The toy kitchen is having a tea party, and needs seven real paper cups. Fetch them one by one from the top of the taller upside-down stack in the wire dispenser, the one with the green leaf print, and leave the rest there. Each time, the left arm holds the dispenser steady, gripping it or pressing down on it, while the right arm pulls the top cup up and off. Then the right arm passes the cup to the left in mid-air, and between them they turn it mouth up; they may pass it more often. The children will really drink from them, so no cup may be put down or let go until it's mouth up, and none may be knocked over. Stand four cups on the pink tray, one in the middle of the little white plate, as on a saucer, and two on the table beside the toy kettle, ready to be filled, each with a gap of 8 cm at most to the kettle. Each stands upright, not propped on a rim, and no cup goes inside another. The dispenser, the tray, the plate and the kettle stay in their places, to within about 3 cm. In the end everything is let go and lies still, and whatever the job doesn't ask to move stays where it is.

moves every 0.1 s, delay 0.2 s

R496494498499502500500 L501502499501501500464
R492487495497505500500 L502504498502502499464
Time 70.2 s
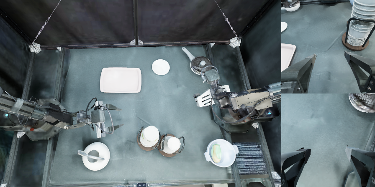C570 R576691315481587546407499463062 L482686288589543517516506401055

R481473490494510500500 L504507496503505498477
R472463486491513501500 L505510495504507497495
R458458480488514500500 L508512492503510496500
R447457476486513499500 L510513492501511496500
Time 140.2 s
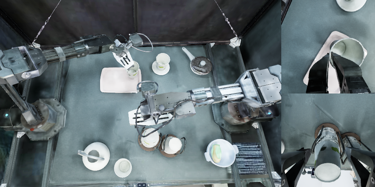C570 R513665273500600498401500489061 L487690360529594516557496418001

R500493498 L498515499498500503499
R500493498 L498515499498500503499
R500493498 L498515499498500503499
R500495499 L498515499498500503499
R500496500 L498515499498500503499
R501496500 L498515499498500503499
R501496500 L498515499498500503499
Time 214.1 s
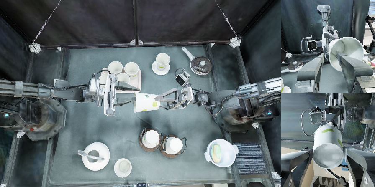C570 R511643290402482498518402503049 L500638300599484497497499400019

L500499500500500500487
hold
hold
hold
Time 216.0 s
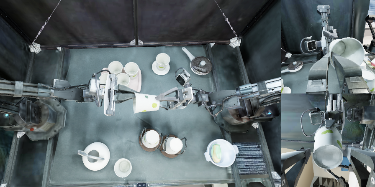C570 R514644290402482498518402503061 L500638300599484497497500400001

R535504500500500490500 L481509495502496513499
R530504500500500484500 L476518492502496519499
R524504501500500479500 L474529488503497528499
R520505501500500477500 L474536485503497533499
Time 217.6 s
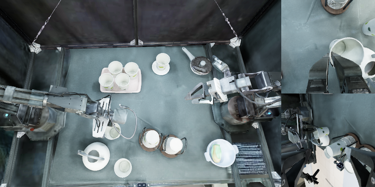C570 R546646291422562498438422500061 L475685280533594490491492401001

R497498500 L496517500
R497499500 L496512501
R496499500 L495509501
R496499500 L495508501
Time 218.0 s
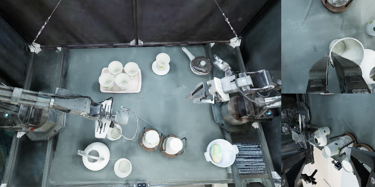C570 R546646292422563499437422500061 L476688280534594490491492401001

R496499500 L496508501
R496499500 L496508501
R496499500 L495508501
R496499500 L495507501
R497498500 L496507501
R498498500 L496507501
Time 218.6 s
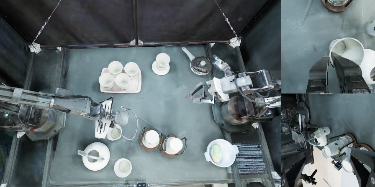C570 R546646292423563498437423500061 L475689280533594490491492401001

R498498500 L496507501
R498498500 L496507501
R498498500 L496507501
R498498500 L496507501
R498498500 L496507501
L496506501
L498503501
L499502500
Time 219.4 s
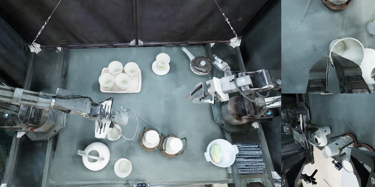C570 R546646292423563498437423500061 L475690280532594490490492401001

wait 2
L500503502
L499504503
L499506503
L500507503
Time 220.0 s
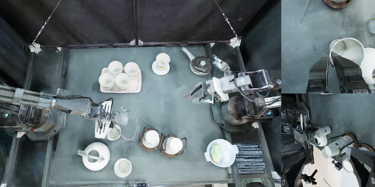C570 R546646292423563498437423500061 L474691280532594490490493401001

L500507502
L500508502
L500508502
L500508502
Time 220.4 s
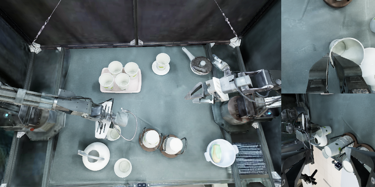C570 R546646292423563498437423500061 L474694280532594490489493401001

L500508502
L500500500500500500499
L500500500
hold
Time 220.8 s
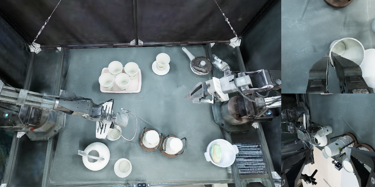C570 R546646292423563498437423500061 L475695280533594490489493401001

hold
L500500501500500500525
L500500501500500500525
L501499501500500500518
L500499500
hold
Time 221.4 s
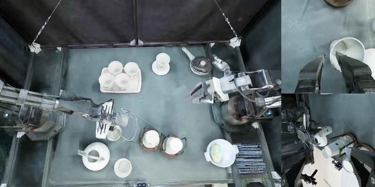C570 R546646292423563498437423500061 L475695280532594490489493401024

hold
L501499501
L502490501
L501483500
L503462500
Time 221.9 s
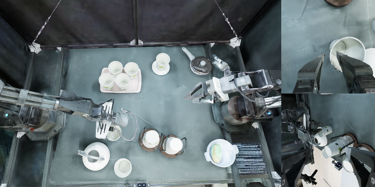C570 R546646292423563498437423500061 L474695280530595490489493401025

L504445501499499497500
L501429507500497494500
L498421515502494492500
L494425523503491490500
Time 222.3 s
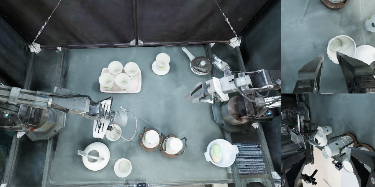C570 R546646292423563498437423500061 L473681280531594489488493401025

L492432529504489488500
L492445527503489489500
L493454524503490490500
L495466518502492492500
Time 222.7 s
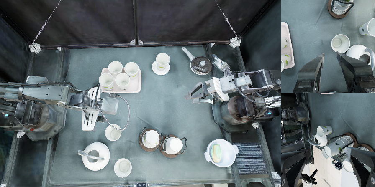C570 R546646292423563498437423500061 L469657288543590498500498400025

L497474514501494494500
L500484508500496496500
L501489506500498497500
L502492504
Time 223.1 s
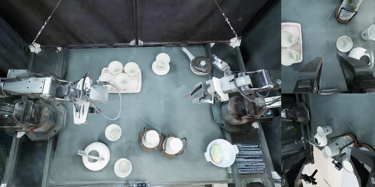C570 R546646292423563498437423500061 L468651292547588502504500400025

L503492503
L503494503
L502493502
L502494502
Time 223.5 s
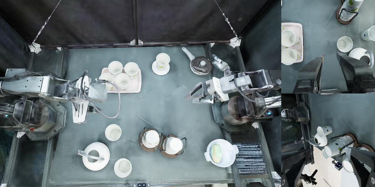C570 R546646292423563498437423500061 L468651292547588502505500400025

L503494503
L503494503
L503494502
L503494502
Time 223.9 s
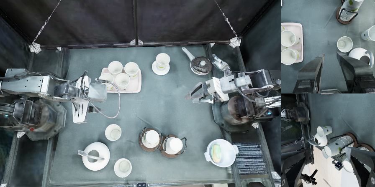C570 R546646292423563498437423500061 L467651292547588502505500400025

L503494503
L503494503
L503494502
L503494502
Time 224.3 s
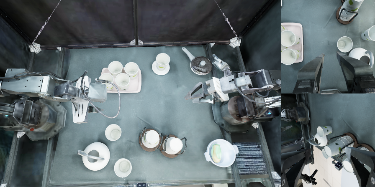C570 R546646292423563498437423500061 L467651292547588502505500400025

L503494503
L503494503
L503494502
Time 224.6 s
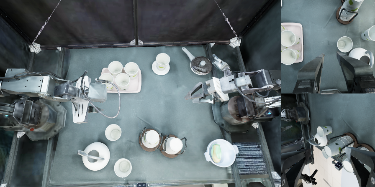C570 R546646292423563498437423500061 L467651292547588502505500400025

L503494502
L503494503
L503494503
L503494502
L503494502
L503494503
L503494503
L503494502
L503494502
L503494503
L503494503
L503494502
L503494502
L503494503
L503494503
L503494502
L503494502
done
